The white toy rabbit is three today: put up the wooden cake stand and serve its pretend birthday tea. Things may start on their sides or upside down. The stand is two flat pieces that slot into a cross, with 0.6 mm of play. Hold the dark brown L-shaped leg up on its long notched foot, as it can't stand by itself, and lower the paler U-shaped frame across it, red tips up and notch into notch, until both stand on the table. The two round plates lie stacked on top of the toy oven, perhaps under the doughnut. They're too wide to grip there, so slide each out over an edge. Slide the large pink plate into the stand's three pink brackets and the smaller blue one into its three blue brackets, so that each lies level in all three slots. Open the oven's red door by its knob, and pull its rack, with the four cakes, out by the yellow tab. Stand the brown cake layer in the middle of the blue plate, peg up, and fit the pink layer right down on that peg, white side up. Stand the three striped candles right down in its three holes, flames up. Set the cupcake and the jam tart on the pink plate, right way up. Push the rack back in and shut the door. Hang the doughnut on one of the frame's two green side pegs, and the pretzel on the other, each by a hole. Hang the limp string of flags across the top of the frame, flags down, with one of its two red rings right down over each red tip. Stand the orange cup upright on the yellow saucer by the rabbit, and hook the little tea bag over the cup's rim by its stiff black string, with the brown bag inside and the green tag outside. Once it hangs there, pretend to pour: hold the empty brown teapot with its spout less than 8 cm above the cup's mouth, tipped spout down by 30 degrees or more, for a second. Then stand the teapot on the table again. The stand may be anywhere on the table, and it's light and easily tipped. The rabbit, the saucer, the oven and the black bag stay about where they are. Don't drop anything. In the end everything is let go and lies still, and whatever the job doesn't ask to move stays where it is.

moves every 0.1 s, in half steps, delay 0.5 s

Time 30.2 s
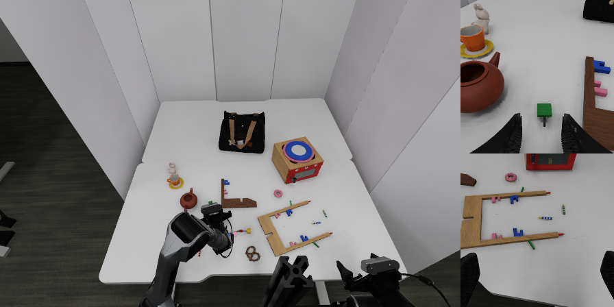C547 R591683311488555582598495518101 L475725381475541588597502526032

L496492505
L496496503
L497498501
hold
hold
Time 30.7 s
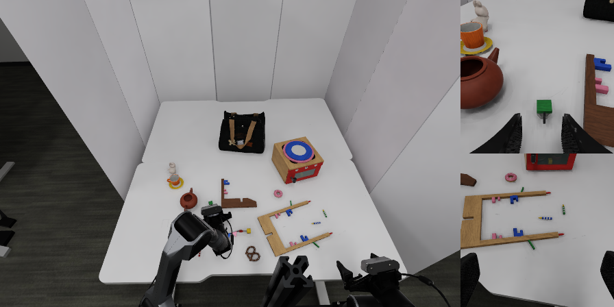C547 R591683311488555582598495518101 L475727381476540589597501526032

hold
hold
L497510521
L494522541500498500500
L493528557501496498500
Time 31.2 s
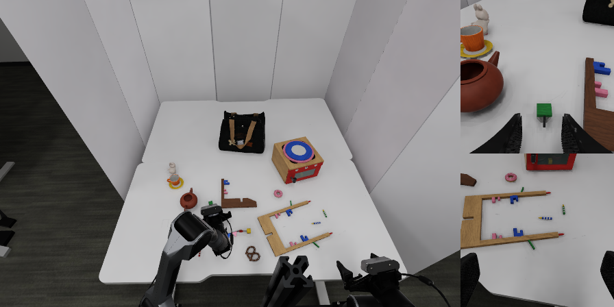C547 R591683311488555582598495518101 L475727382476539589597500526032

L497530558
L500532547
L501532536
L505522522
L507512512
L510504507
L509504504
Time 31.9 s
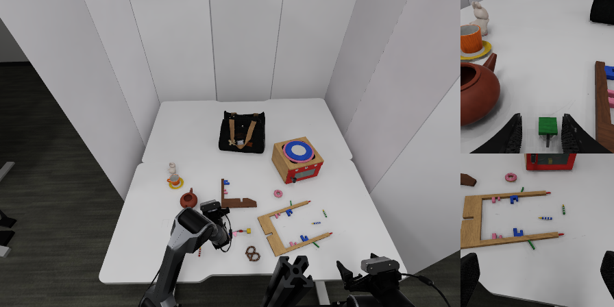C547 R591683311488555582598495518101 L472731390473537589596501529032

L507504503
L507502503
L507502503
L505502503
hold
